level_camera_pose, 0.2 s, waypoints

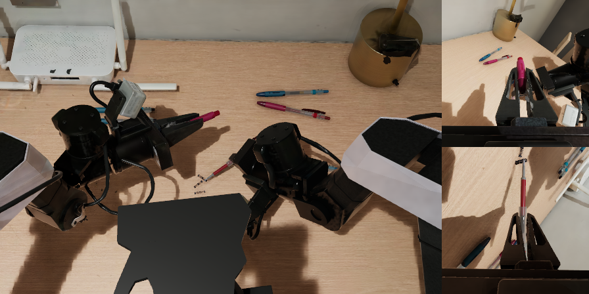R 49 802 370, -51 68 53, -60 -72 34, 8. L -23 684 383, 88 9 47, 46 -40 -79, 10. Camera 851, 2 90 44, 100 -3 0
R512701342449568553440428534008 L494671346588509547546460421010

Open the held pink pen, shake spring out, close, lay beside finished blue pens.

R512700343440564549449423538000 L494671346588509547546460421000
